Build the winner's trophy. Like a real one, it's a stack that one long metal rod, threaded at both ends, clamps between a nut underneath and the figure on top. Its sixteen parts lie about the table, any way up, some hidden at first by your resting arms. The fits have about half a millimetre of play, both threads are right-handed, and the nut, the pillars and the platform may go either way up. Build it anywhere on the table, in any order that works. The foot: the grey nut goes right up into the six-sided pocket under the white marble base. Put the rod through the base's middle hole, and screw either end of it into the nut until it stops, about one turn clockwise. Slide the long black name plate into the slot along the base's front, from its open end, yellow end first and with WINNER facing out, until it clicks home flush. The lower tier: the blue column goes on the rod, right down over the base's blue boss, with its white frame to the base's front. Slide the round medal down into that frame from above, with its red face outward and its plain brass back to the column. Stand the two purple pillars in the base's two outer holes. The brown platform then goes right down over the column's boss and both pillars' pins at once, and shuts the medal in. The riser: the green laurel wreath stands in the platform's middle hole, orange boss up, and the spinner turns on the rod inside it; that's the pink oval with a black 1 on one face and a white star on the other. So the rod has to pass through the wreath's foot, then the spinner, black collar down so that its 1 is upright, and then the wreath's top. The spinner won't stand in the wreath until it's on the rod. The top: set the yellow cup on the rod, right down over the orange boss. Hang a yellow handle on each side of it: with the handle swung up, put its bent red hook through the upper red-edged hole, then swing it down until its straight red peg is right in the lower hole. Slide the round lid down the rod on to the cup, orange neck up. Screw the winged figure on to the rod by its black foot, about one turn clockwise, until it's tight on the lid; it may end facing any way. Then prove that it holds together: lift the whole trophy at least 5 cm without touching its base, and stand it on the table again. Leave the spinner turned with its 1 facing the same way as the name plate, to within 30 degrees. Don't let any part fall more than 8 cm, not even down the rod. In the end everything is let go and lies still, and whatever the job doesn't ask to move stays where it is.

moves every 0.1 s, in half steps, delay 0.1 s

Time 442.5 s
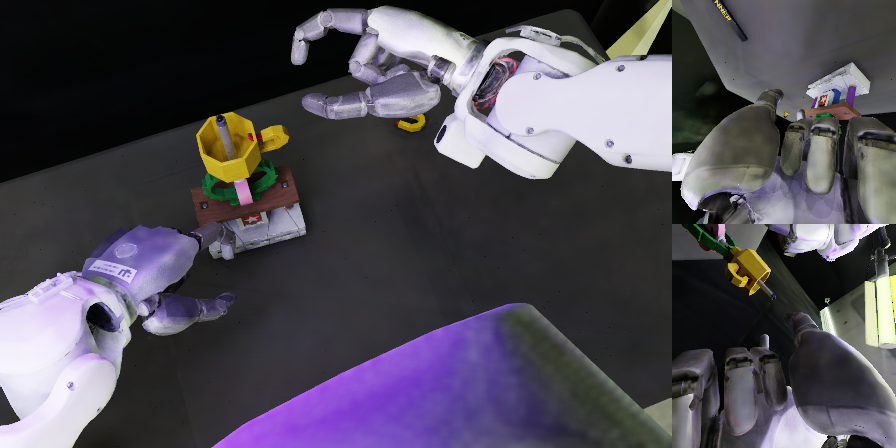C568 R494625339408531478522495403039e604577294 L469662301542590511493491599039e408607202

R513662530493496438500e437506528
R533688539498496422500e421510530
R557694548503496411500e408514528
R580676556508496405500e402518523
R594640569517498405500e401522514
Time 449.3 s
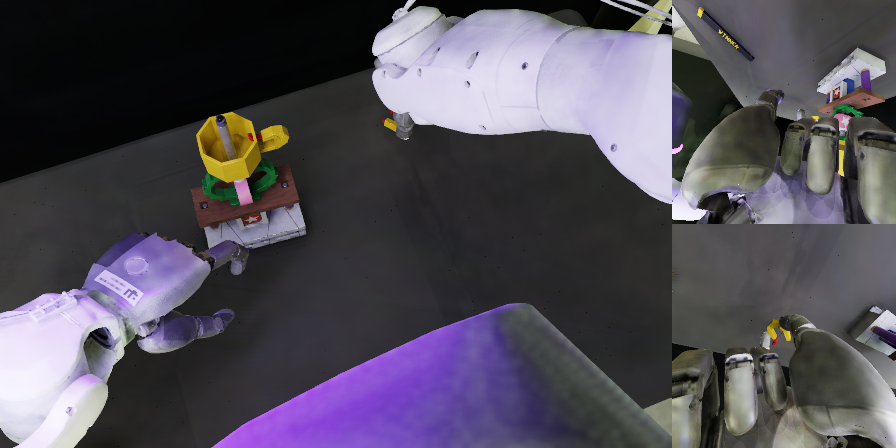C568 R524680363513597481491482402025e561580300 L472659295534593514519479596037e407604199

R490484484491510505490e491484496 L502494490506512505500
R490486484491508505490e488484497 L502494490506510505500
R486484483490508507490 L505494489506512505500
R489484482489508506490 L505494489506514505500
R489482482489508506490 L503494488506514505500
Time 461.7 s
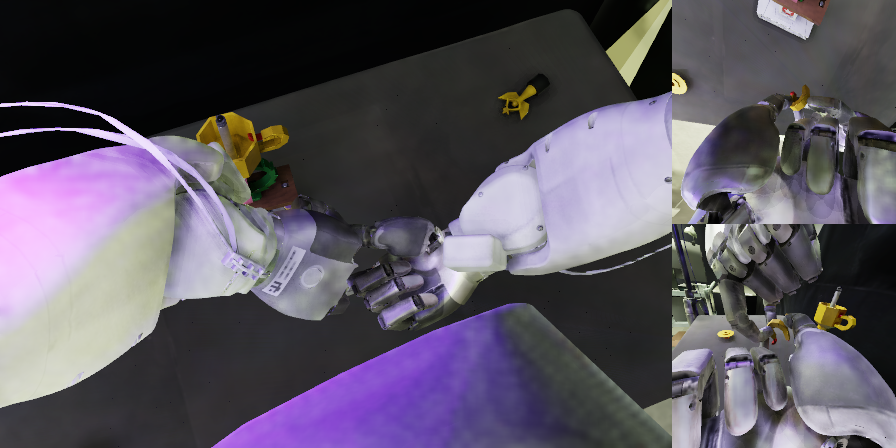C568 R496646299403475497519422559036e578563298 L493647296498592540598511481009e447541240

R529506500
R520504500
R518504499 L494496504497494497494
R524506500 L490492508496488494494
R520504500 L490494507496490494494
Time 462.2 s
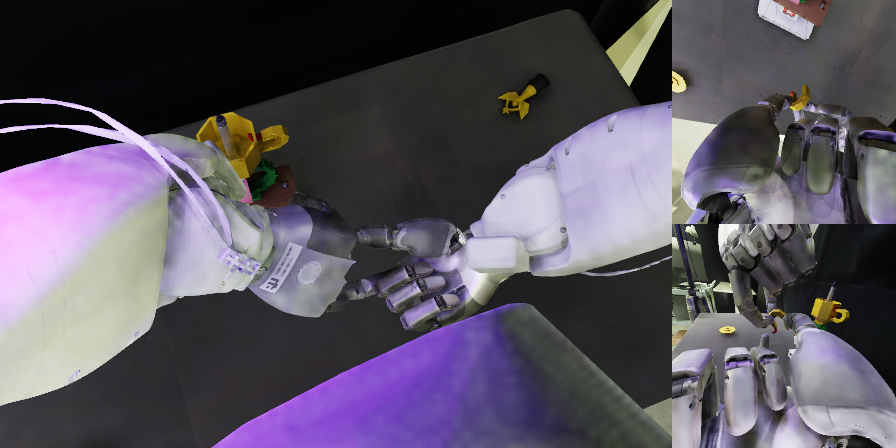C568 R502648299403475497519422559036e580564298 L492646297498592538599508486009e446541239

R509502500 L488490508494484493494
L484486510492478490494
Re513504500 L484486510492480490494
Re513504500 L484488510492480490494
L483486512492478488494
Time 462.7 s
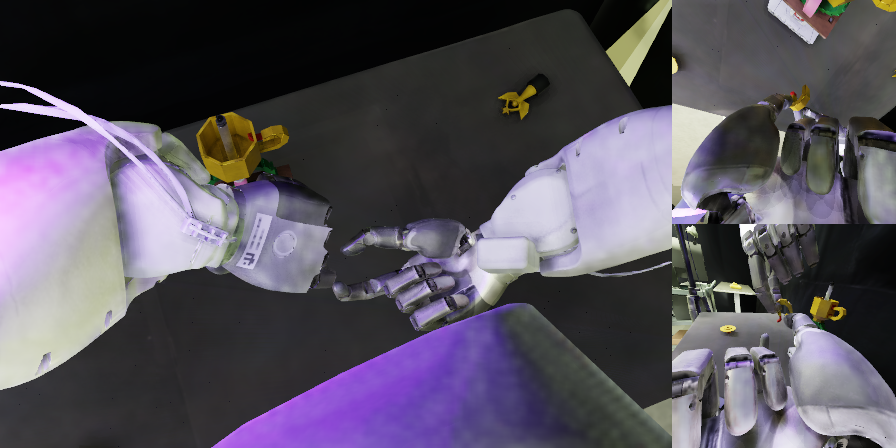C568 R503648299403475497519422559036e582564298 L488642300501595531600498505009e443542238

L484488510492480490494e498496495
L484488510492480490494e500496496
L483484512492478488494
L484486510493480490494
L484486510492480490494
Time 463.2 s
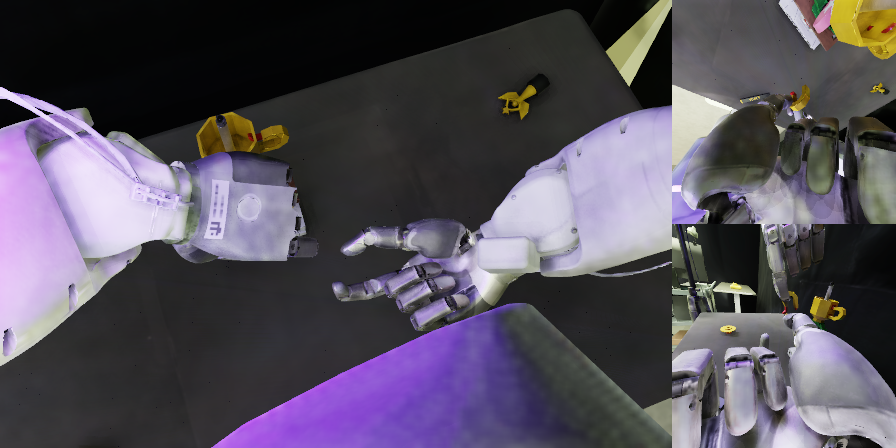C568 R503648299403474497519422559036e583564298 L484639303504597526597490523009e440542236

L482486511490478489494
L484488510493480490494
L484488510493480490494
L482484511491478487494
L484486510492480490494
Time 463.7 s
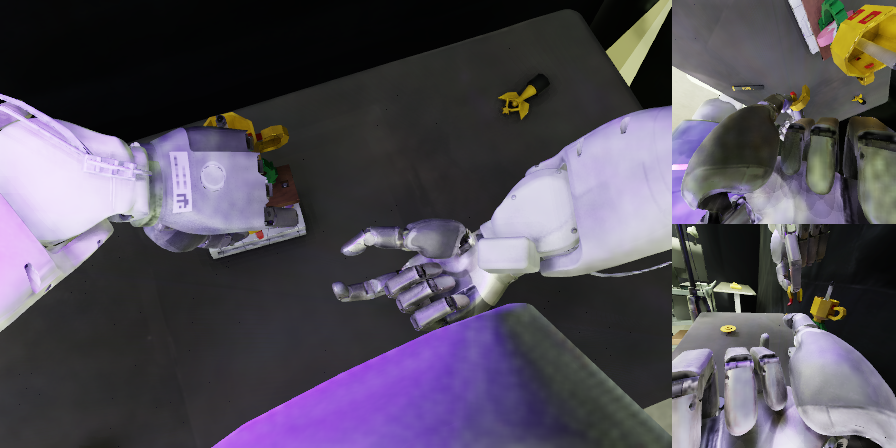C568 R503648299403474497519422559036e583564298 L480635306510598519589483543009e436543234

L486488511492480490494
L483486512492478488494
L484488510493480490494
L484486510492478490494
L481486513491476487494
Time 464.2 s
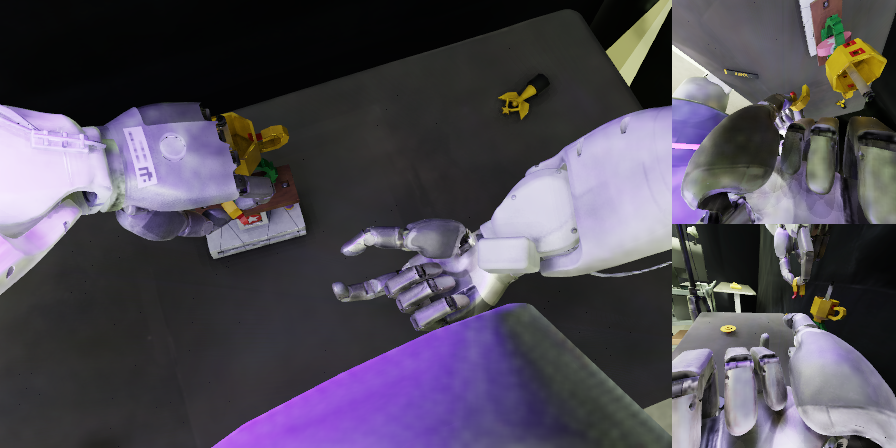C568 R503648299403474497519422559036e583564298 L475631309517598514575478562009e431545231

L484488510494482489494
L484494510492480488494
L480494515489472486494
L486498511493480490494e475520488
L487502509493482490494e470526489
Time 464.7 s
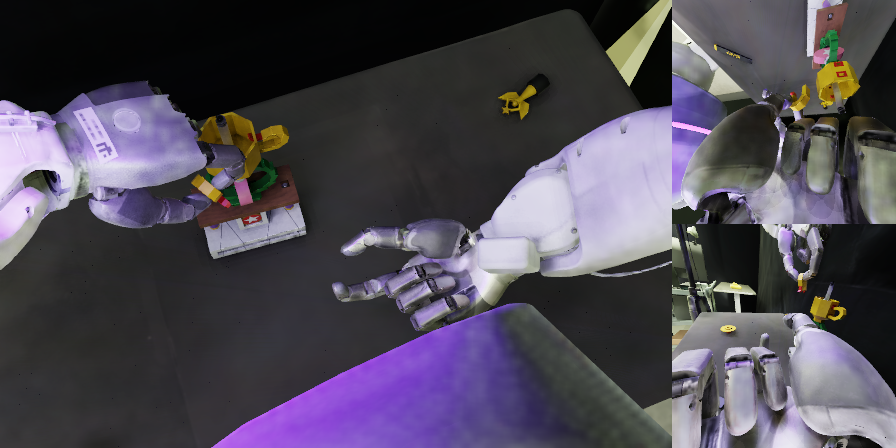C568 R503648299403474497519422559036e583564298 L471629312524596512560476576009e428547229

L479504512489474486494
L484504510493482490494
L486504511493482490494
L483506514491474487494
L487506509493482490494e480522491
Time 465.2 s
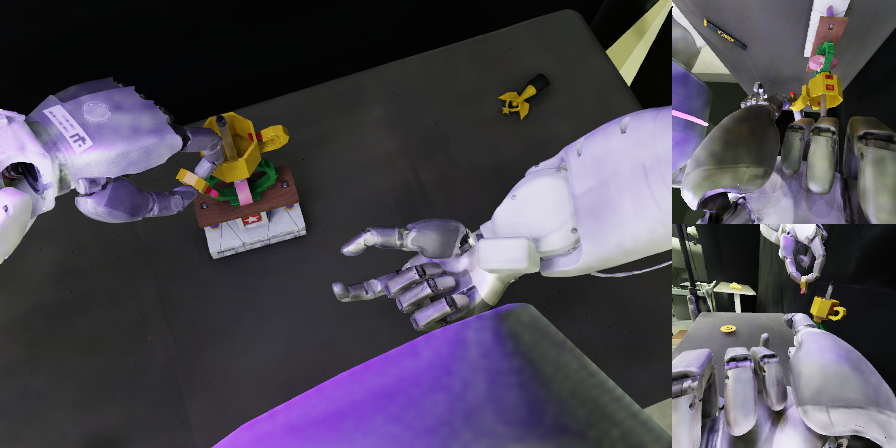C568 R503648299403474497519422559036e583564298 L467630316532594510539477589009e423553227

L485504509493482490494e478526490
L478506514489474486494
L486506511492480490494
L487506509493480490494
L481506513491474487494
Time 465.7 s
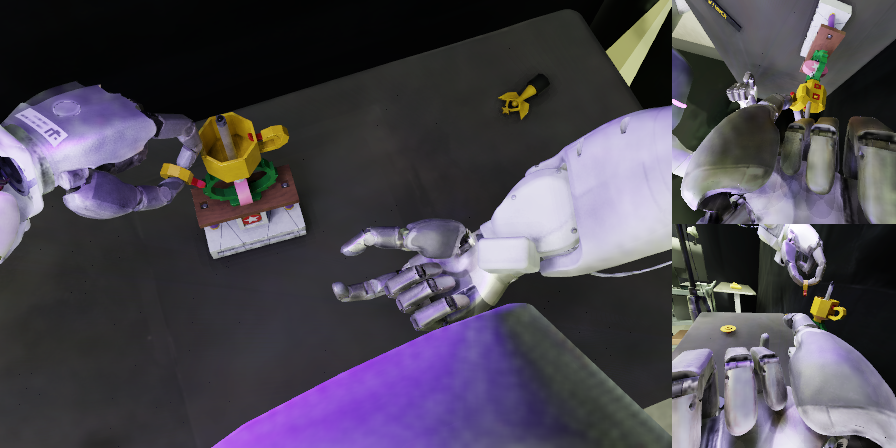C568 R503648299403474497519422559036e583564298 L462632319540591510518481597009e419557225

L485504509493482490494
L487504509493484490494e486520492
L486504511492478488494e486522492
L484506510492480490494
L487504509493482490494
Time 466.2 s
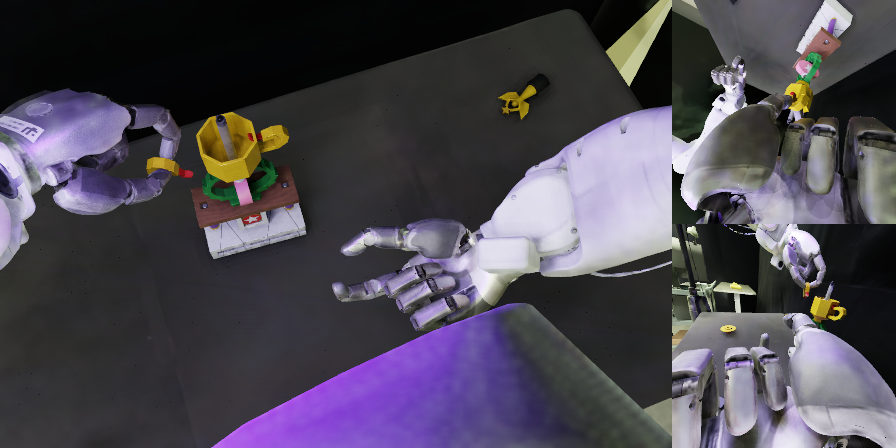C568 R503648299403474497519422559036e583564298 L459632321546588511501487599009e417560224

L487504509493482490494
L488506508495484491494
L490504508494486493494
L492504507494486493494
L496504509494486493494
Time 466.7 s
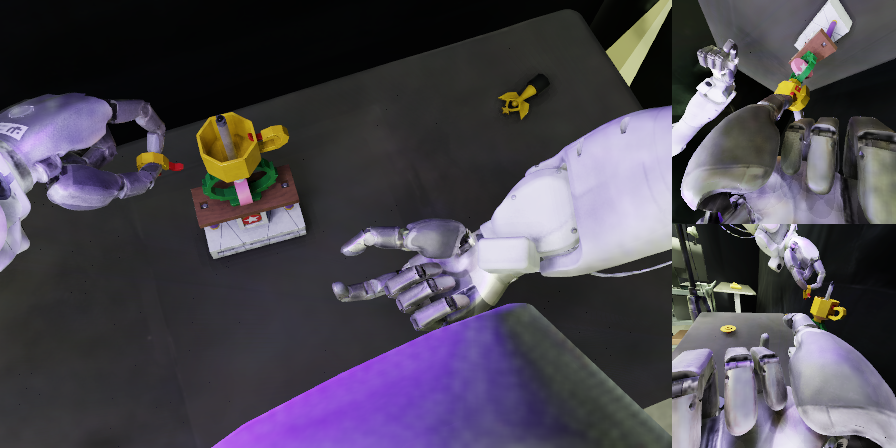C568 R503648299403474497519422559036e583564298 L456634324551585514484493598009e416562224

L496504509494488493494
L497504507496490494494
L497504507498490495494
L498504505498492495494
L503502503
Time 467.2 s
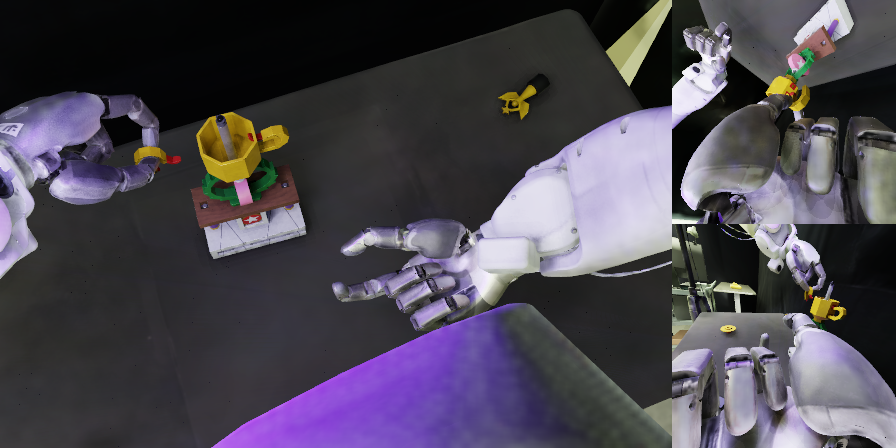C568 R503648299403474497519422559036e583564298 L455634326553583516476497597009e416563224

L505502502498498499494
L507502503498496499494
L506502505
L506502505
L505502502499498497494
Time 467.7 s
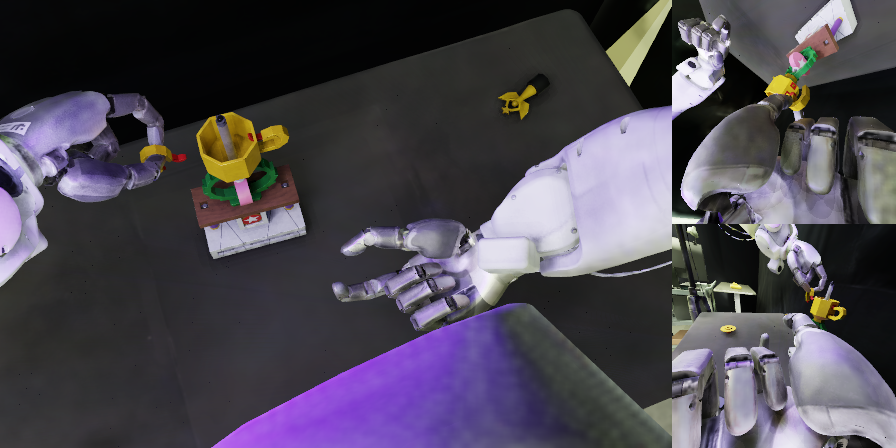C568 R503648299403474497519422559036e583564298 L456635327553583516474498597009e416563225

L505502502
L506504505499496497494
L506504505
L505502502
hold
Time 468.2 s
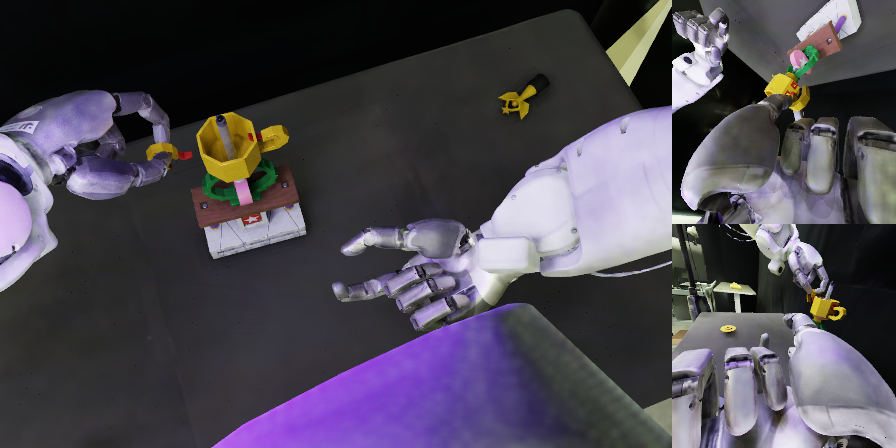C568 R503648299403474497519422559037e583564298 L457635327554582517472499596009e417563226

hold
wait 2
L504500502
L505500502500498500494
L507500503
L504500502
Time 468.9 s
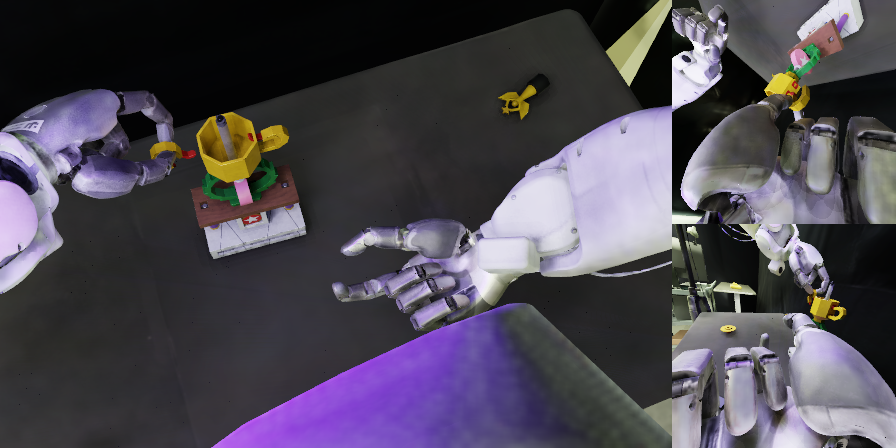C568 R503648299403474497519422559037e583564298 L459635328554582517471499596009e417563226

L504500502
L505500502
L504498502
L504498502
L506500501
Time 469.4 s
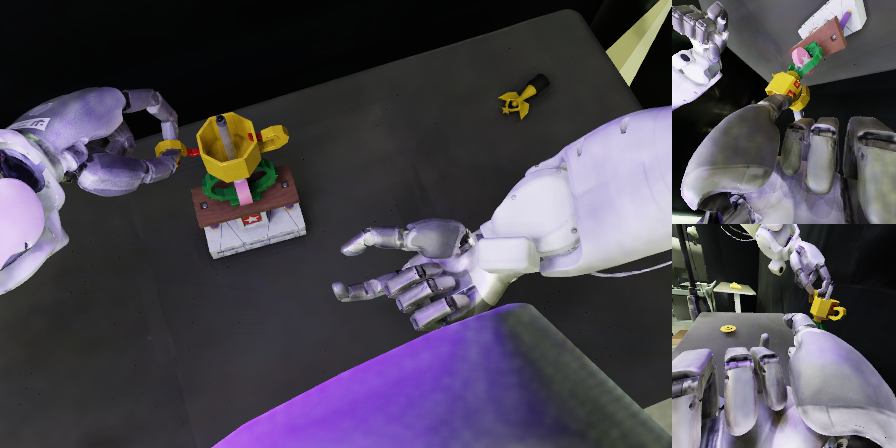C568 R503648299403474497519422559037e583564298 L460635328554582517471499596009e417563227

L508500501
L507498503
L505498502
L505500502
hold
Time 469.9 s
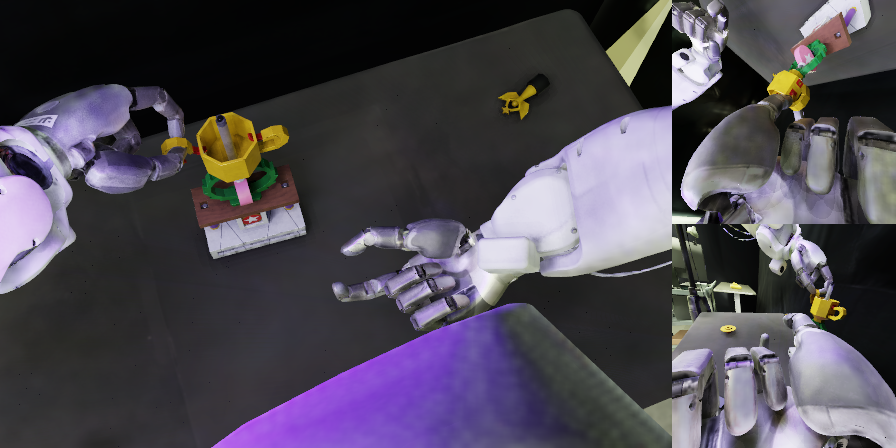C568 R503648299403474497519422559037e583564298 L461635329554582517471499596009e418563227

hold
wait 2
L498500499502500496494
L498500499503500493494
L498502499502500490494
L498502499502500490494
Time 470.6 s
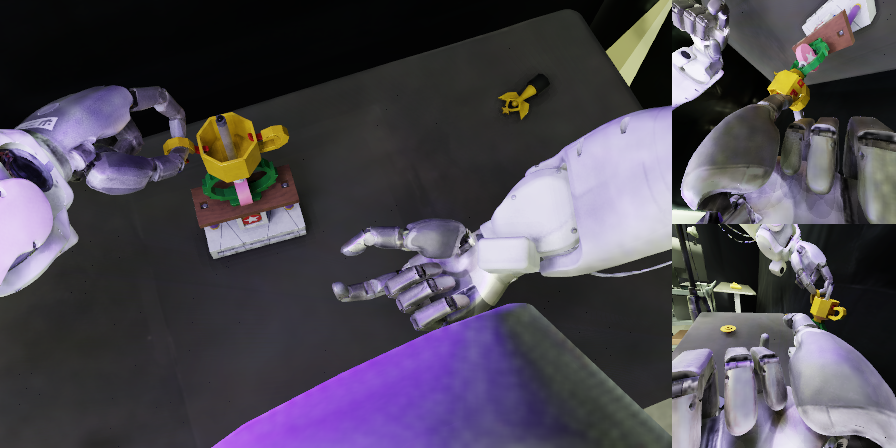C568 R503648299403474497519422559037e583564298 L461635329559579518471499596009e417565227

L498502499504500486494
L498502499506500483494
L496504498506500483494
L496502498506500483494
L496502498506500483494
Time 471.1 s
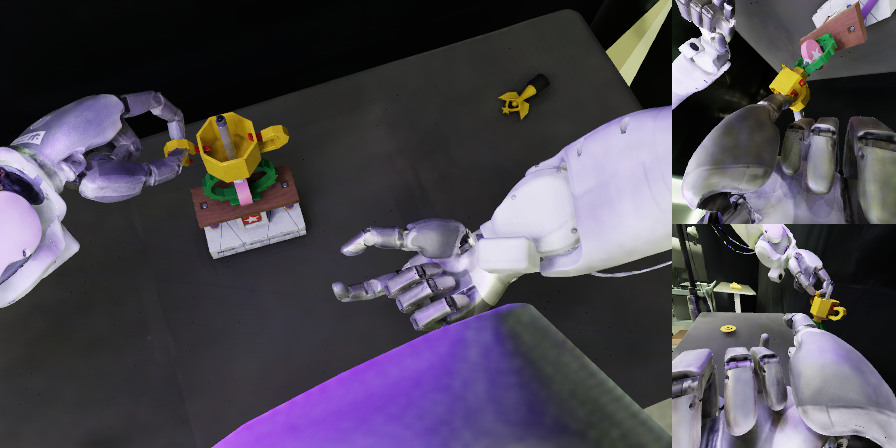C568 R503648299403474497519422559037e583564298 L461636329570568522471499596009e415570226

L496504498504500482494
L498504499505500480494
L498504499506500481494
L496504498506500483494
L496504498506500483494
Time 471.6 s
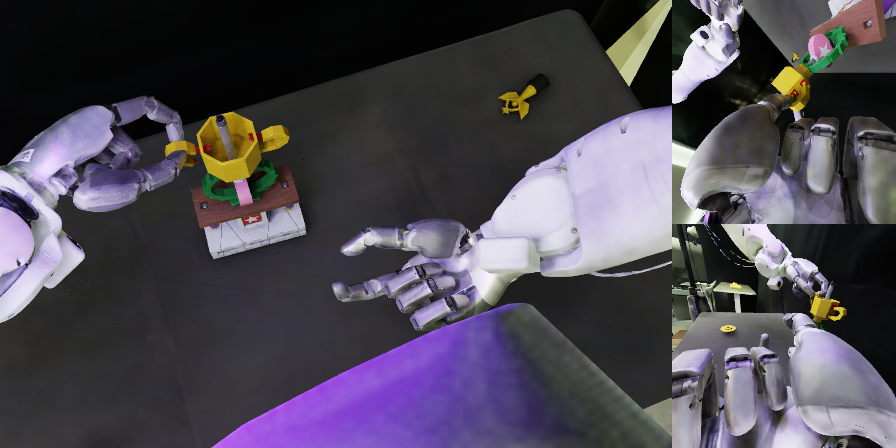C568 R503648299403474497519422559037e583564298 L460637329579556524471500596009e413577226

L498504499506500483494
L498504499506500483494e493540490
L496504498506500483494e492544490
L495506498504498482494
L498504499505500480494
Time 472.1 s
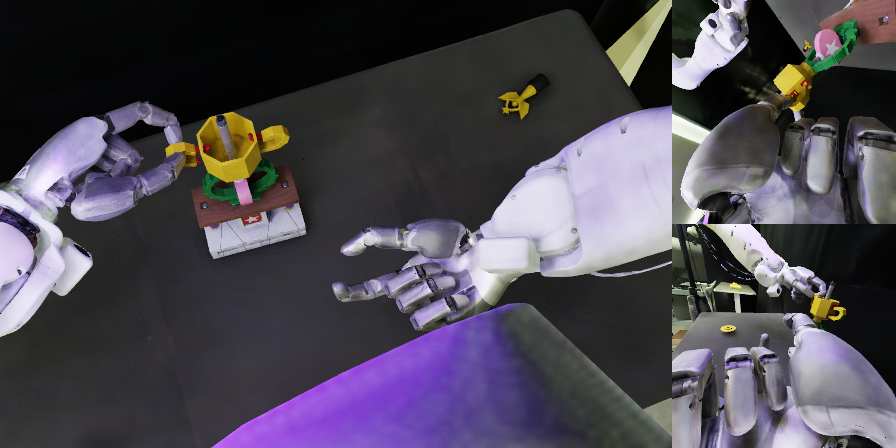C568 R503648299403474497519422559037e583564298 L460637329587541527470500595009e412585224

L498504499506500481494
L499506497506500483494e499542493
L499504497506500483494e499546488
L496506498505500485494
L498504499504500486494
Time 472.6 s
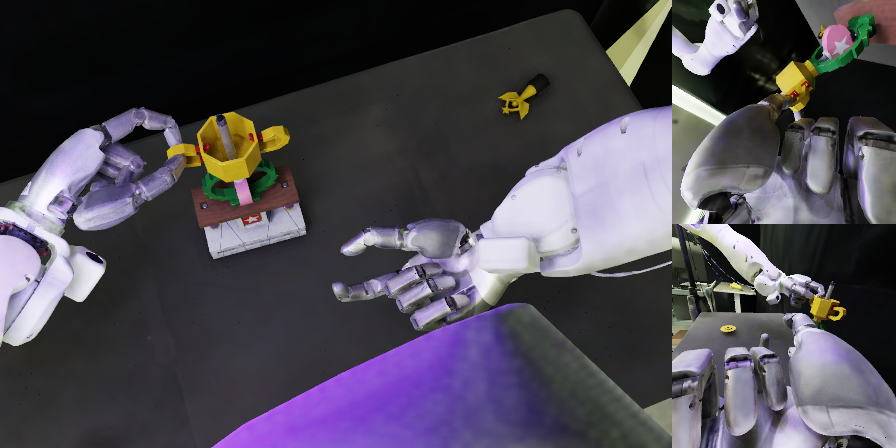C568 R503648299403474497519422559037e583564298 L459638328593524529470500595009e413595223

L501504498503500488494
L499504497503500488494e502538490
L498502499504500486494e504544486
L496506498504500486494
L499504497503500488494
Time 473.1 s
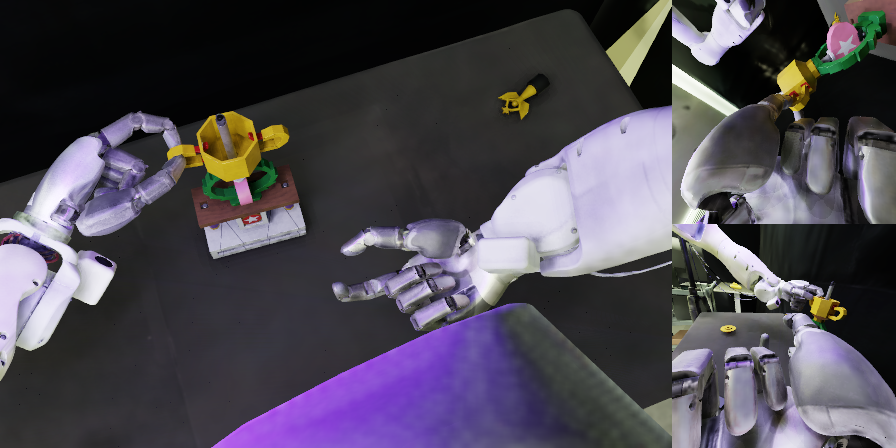C568 R503648299403474497519422559037e583564298 L459639328595514529470500595009e414603222

L498504499503500488494
L498504499504500486494e512554483
L499506497504500486494
L499506497503500488494
L501504498503500488494
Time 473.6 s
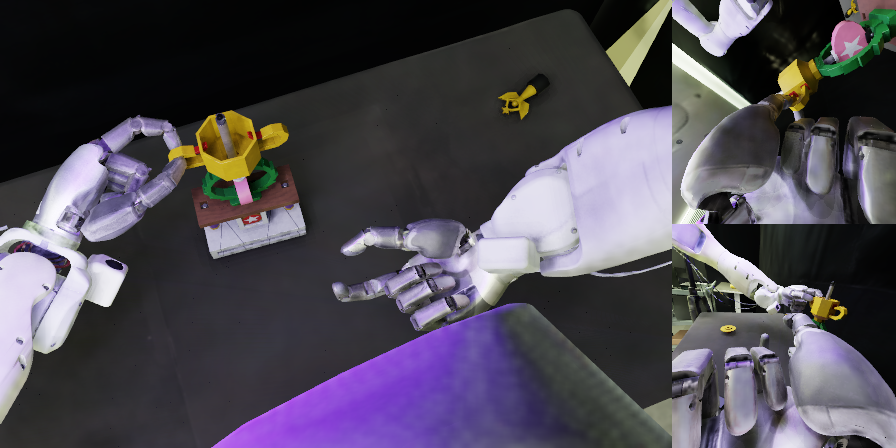C568 R503648299403474497519422559037e583564298 L459640328595501530470501595009e417613220

L501502498503500493494
Le507516494
hold
hold
hold
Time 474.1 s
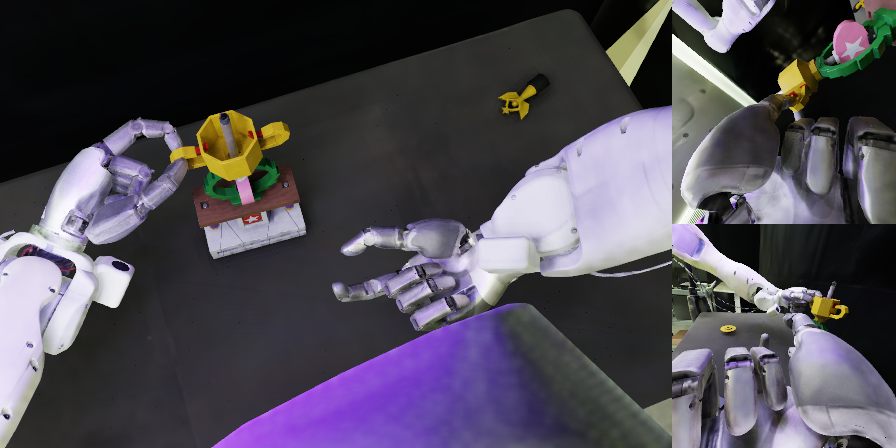C568 R503648299403474497519422559037e583564298 L459640328595499530470500595009e419617219

hold
L498500499500500500516
L498500499500500500516
L500500500500500500513
hold
hold
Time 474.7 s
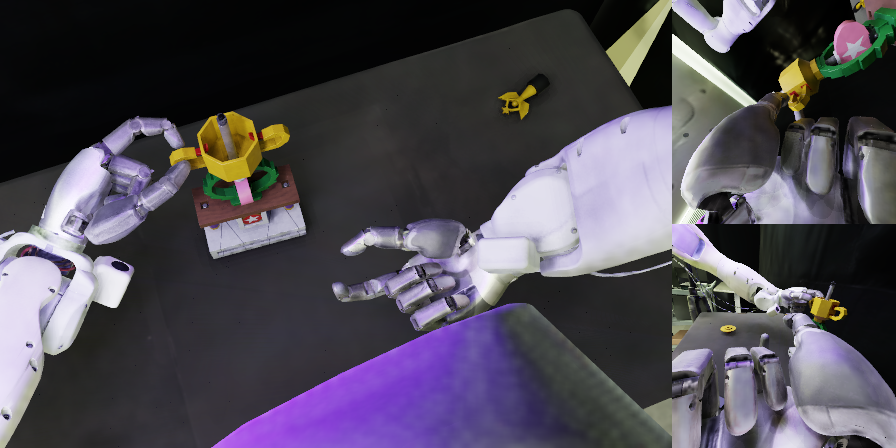C568 R503648299403474497519422559037e583564298 L459640328596499530470500596019e418617219

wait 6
L483486494
L466474489
L453462487500500500540
L448454485500500500540e483494470
L451454487500500500537e487498470
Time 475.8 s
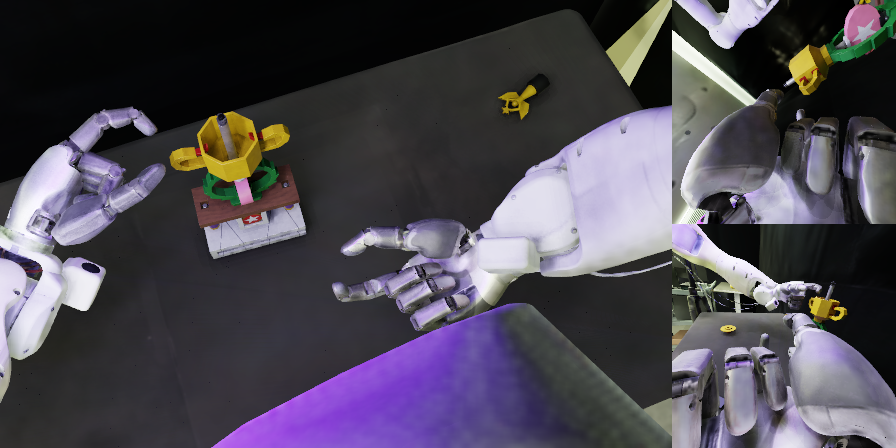C568 R503648299403474497519422559037e583564298 L450632326596499529471500596056e415614215

L457462487500500500519
L477478492500500500509
L493494497
hold
hold
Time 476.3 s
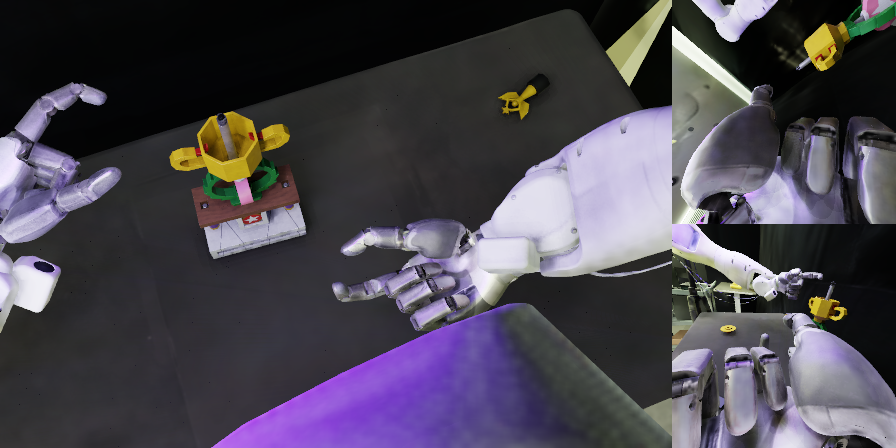C568 R503648299403474497519422559037e583564298 L445628324596499529471500596074e413612212

hold
L502500501e500498500
L507506499499502506500e497494501
L512510497498504514500e493486501
L517518492497506521500e491478500
L518524489498506528500e488472501
L516530485497508531500e487468499
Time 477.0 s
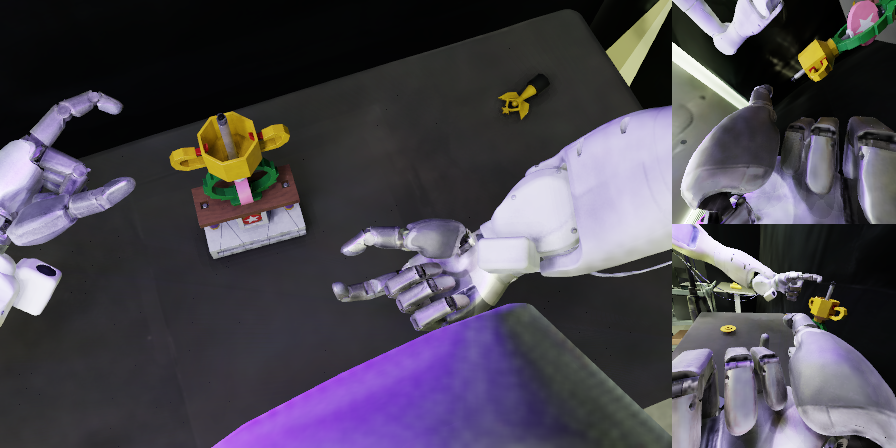C568 R503648299403474497519422559037e583564298 L449632322596513525475498597074e412608212

L511538481497508536500e487464499
L505544474497510540500e486458496
L495550467495510544500e485454493
L485554460495508546500e485452489
L473556453495508546500e485450484
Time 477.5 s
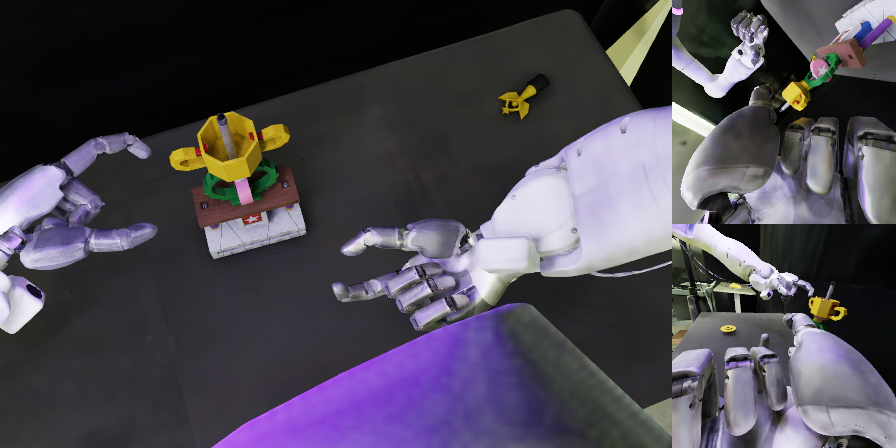C568 R503648299403474497519422559037e583564298 L449645314585550516485495599074e408598210

L460556447497508545500e487450481
L450556440497508545500e488452477
L445554433495508544500e491454472
L440552429494508541500e493456468
L438548424496508538500e493460466
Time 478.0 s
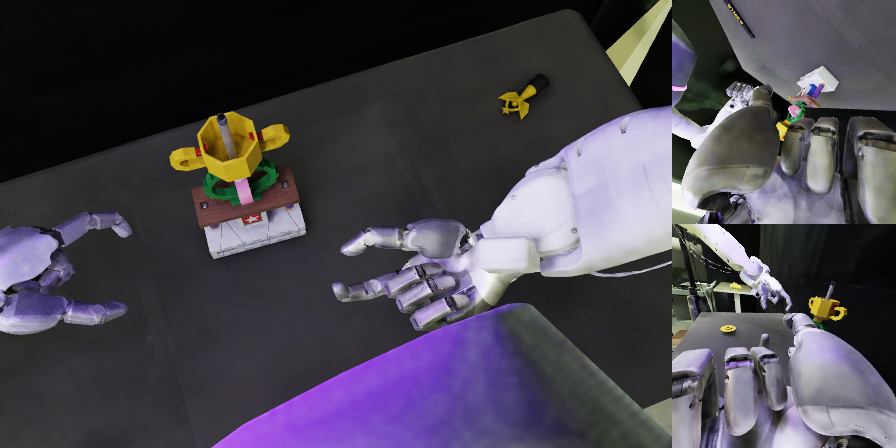C568 R503648299403474497519422559037e583564298 L435662295556583506496496600074e405585202

L441544418498508534500e495464463
L445540418498506530500e496468461
L452538417497506525500e499474460
L460534418497506521500e499478460
L470532421498506519500e500484461
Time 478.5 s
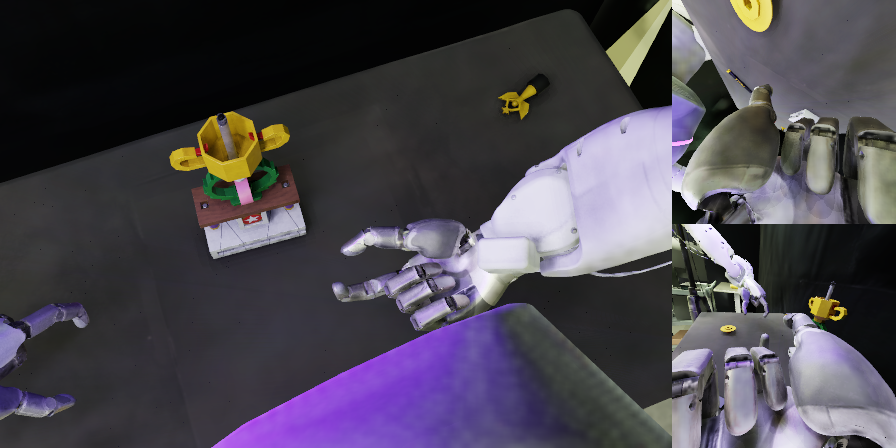C568 R503648299403474497519422559037e583564298 L423672274536593500503498600074e404578193

L479528425498508514500e502488461
L488524431499508511500e501492465
L498522437501506507500e502494468
L503520446500506504500e502498470
L506518452500506504500e503500475
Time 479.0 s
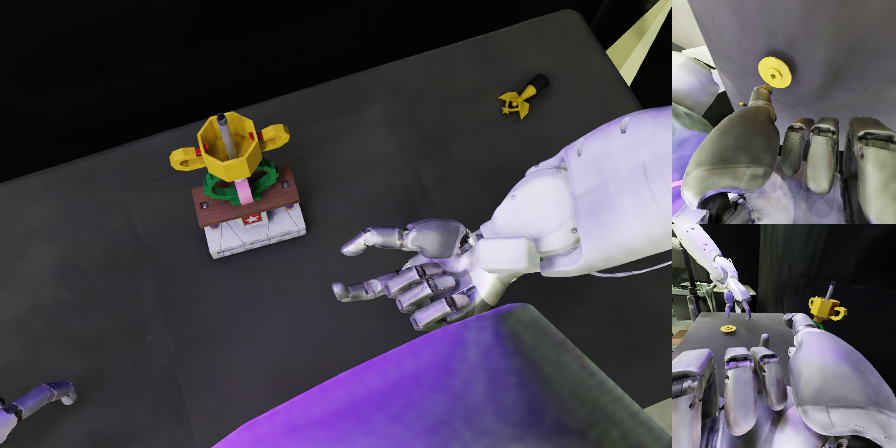C568 R503648299403474497519422559037e583564298 L421679256527596497510500599074e404575185

L509514460e503500479
L509510471502504501500e501502483
L508508482e501502489
L507504490e501502494
L502500496e501500498
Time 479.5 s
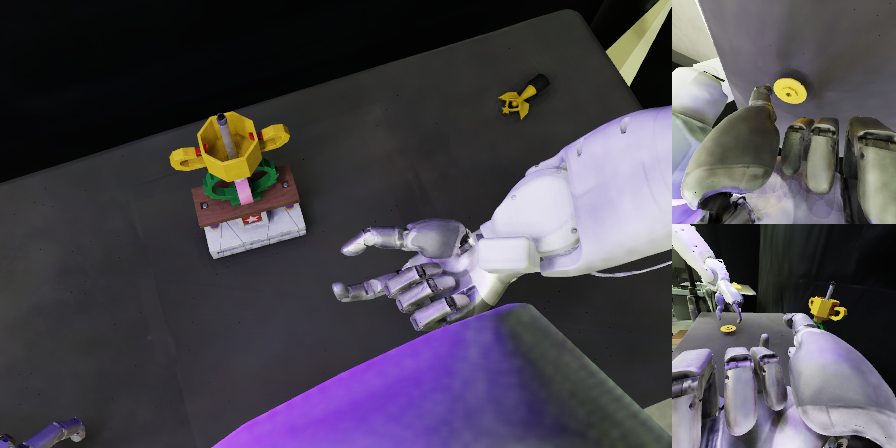C568 R503648299403474497519422559037e583564298 L423682249525597497513500599074e405575181

hold
hold
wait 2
L503508499
L504516500
L505518498
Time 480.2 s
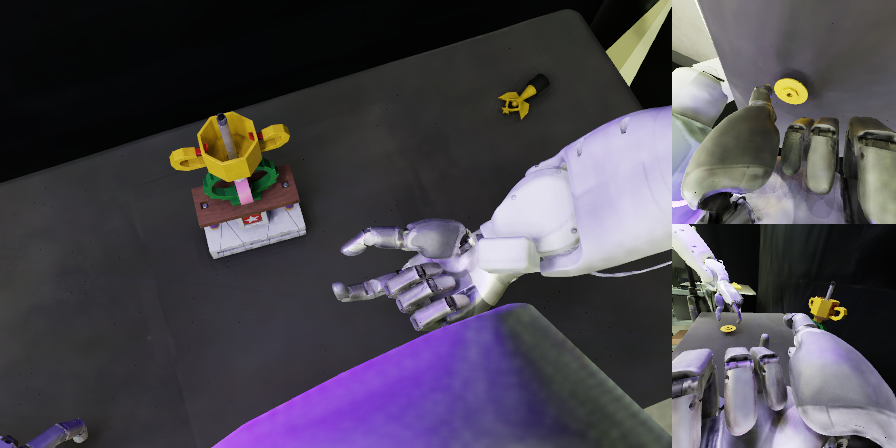C568 R503648299403474497519422559037e583564298 L423683249526597497513499599074e405576181

L503512497
L503512497
L503512499e498496523
L503512497500502500500e498496523
L503510499
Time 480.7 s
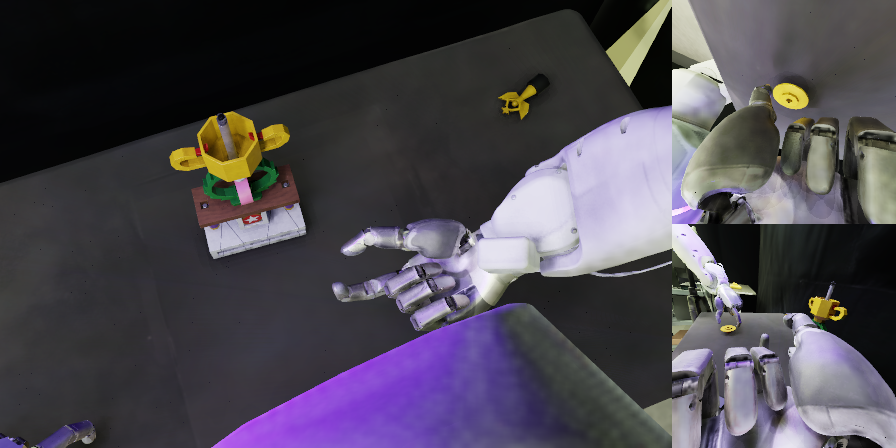C568 R503648299403474497519422559037e583564298 L424686249526597497513499599074e404577184

L503510499
L501508498
L501506498
L503506499
L503508499
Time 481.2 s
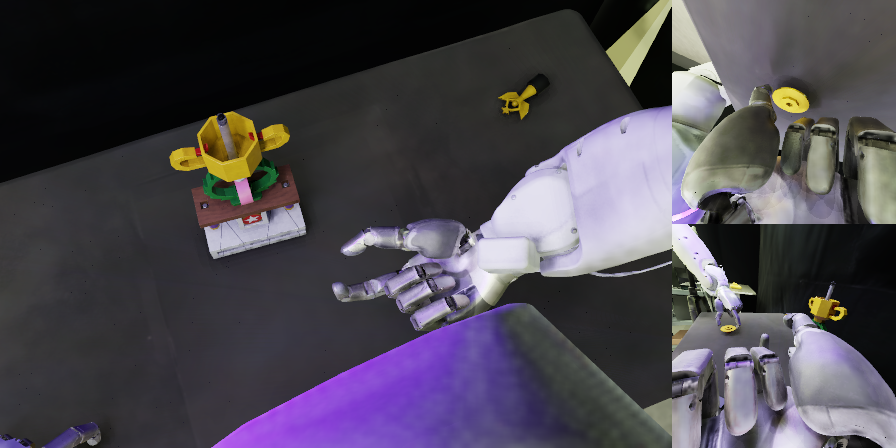C568 R503648299403474497519422559037e583564298 L425688248526597497514499599074e404577186

L500508500
L500508500
L501508498
L503506499
L502506501e500496515
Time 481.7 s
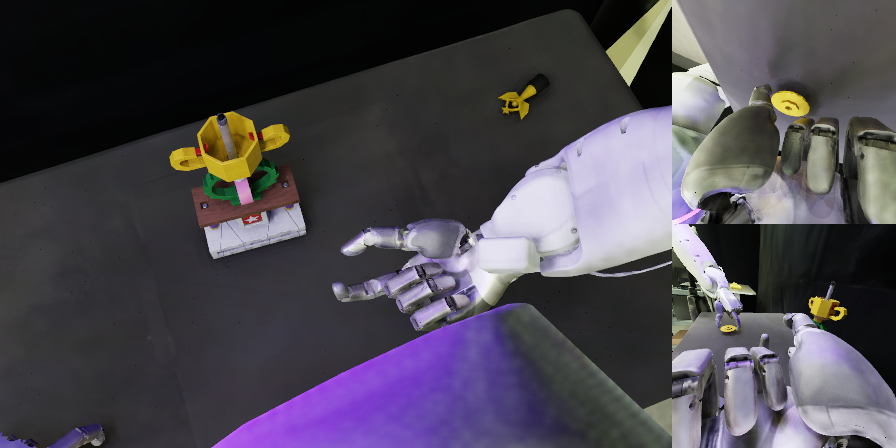C568 R503648299403474497519422559037e583564298 L426690248526597497514499599074e404578188

L500506500e501496518
L501508498
L501508498
L501504498500500500460
L500500500500500500460
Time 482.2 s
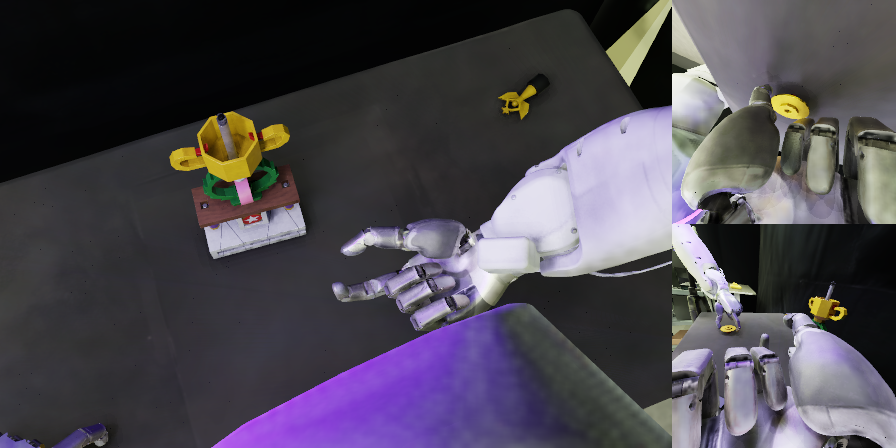C568 R503648299403474497519422559037e583564298 L426692248526597497514499599061e404578191

L500500500500500500460
L500500500500500500460
L500500500500500500460
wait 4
R499500493498500504500e505508502
R498504475492498512500e522534505
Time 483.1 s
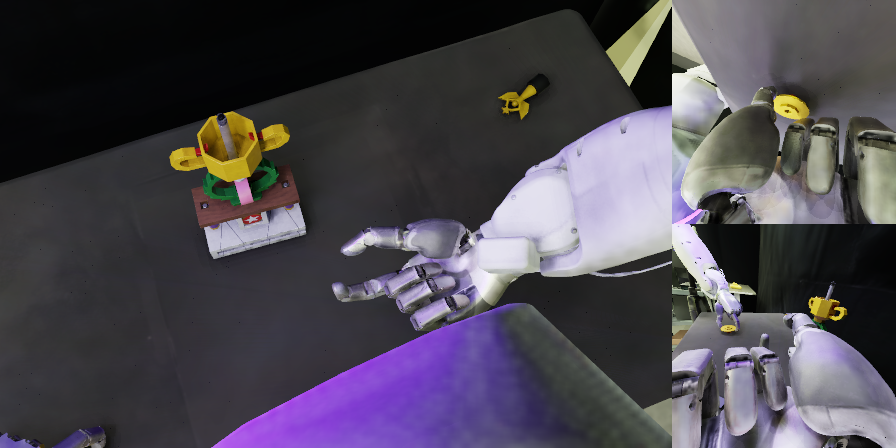C568 R503648299404474497519422560037e585568298 L426692248526597497514499599061e404578191

R500506456486498522500e544566509
R509506451481500531500e563590502
R522506457482504536500e577600491
R537506466485508533500e583598476
R549506479489512528500e585582464
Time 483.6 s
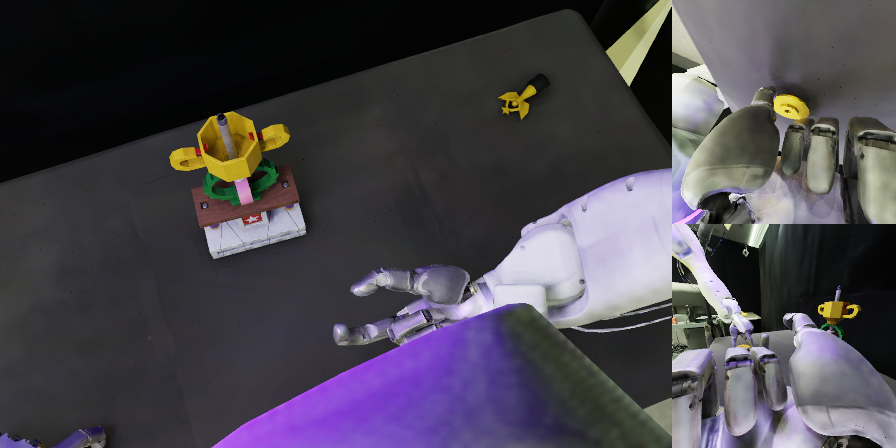C568 R507649287414448503539439569037e599585297 L426692248526597497514499599061e404578191

R553508489495514522500e576564458
R547510493498512514500e559544461
R532506497499508506500e536522475
R513502500e513506491
hold
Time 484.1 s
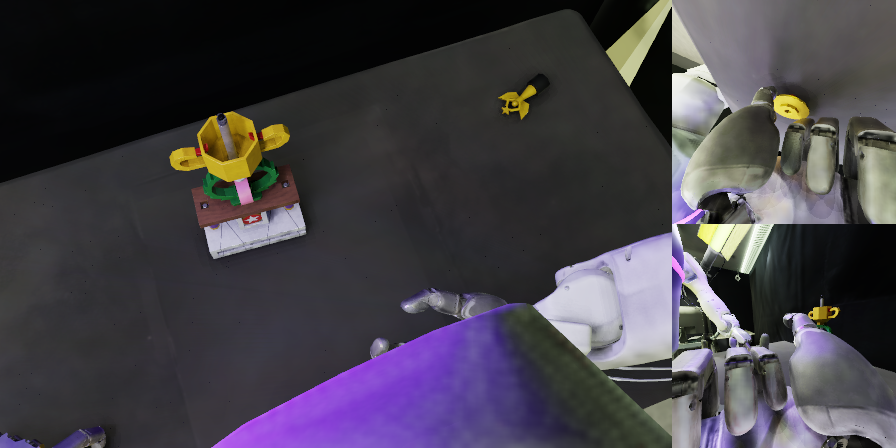C568 R517651285421439511551446567037e612597289 L426692248526597497514499599061e404578190

hold
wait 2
L498478499
L498456499
L494444504
L489442506
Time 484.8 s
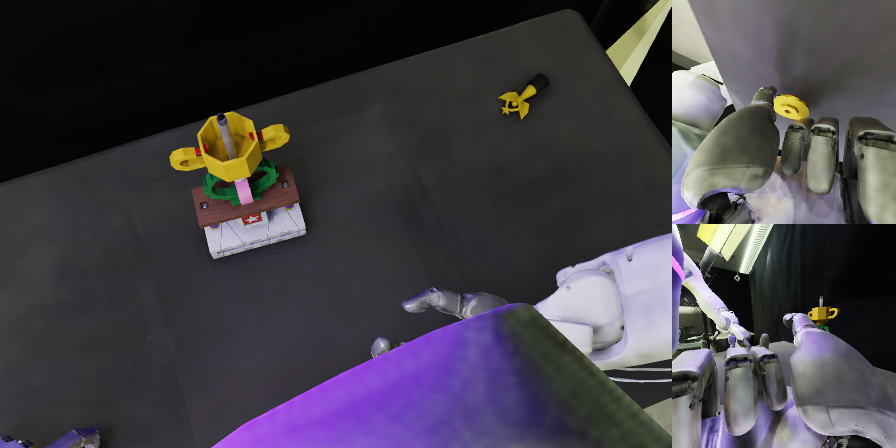C568 R517651285421439511551446567037e613597289 L425683248526597497514500599061e404574185

L491464505
L497488503e502488505
hold
hold
hold
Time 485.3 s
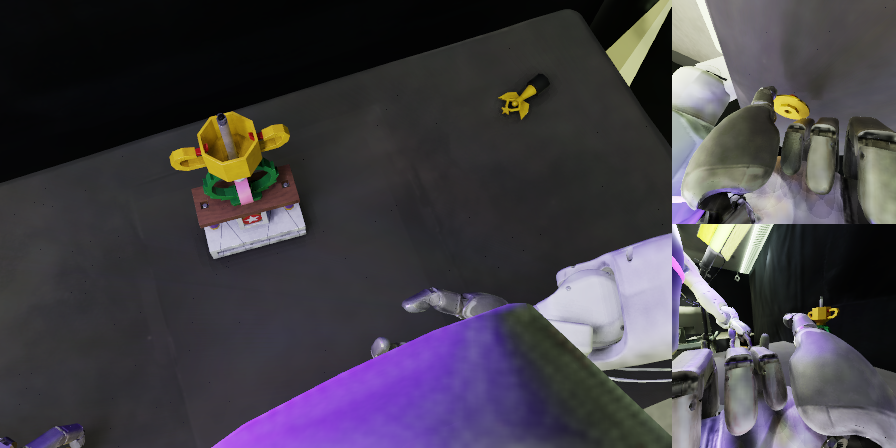C568 R517651285421439511551446567037e613597289 L424680248526597497514499599061e405570184

hold
L501494512501504503490e500496509
L503474541507512508490e501482527
L514448576518524513490e505464551
L537428607526536516490e513452574
L575418624530548516490e522446596
